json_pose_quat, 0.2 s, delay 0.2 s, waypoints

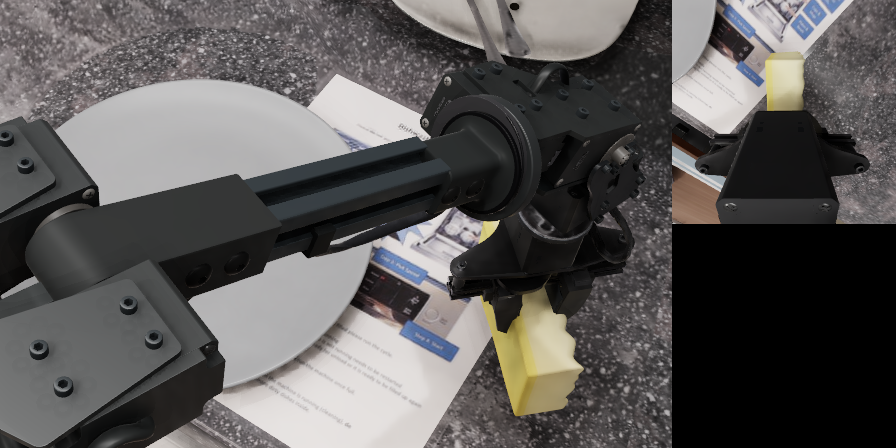R 308 -101 87, 0 0 -100, 70 -71 -1, 20. Camera 21 -160 579, 45 31 -83, 56 -83 0
{"arm": {"position": [0.308, -0.101, 0.087], "rotation": [0.002, -0.925, -0.381, 0.002], "gripper": 0.020}}

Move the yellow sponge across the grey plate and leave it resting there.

{"arm": {"position": [0.297, -0.047, 0.101], "rotation": [-0.003, -0.921, -0.389, 0.006], "gripper": 0.008}}
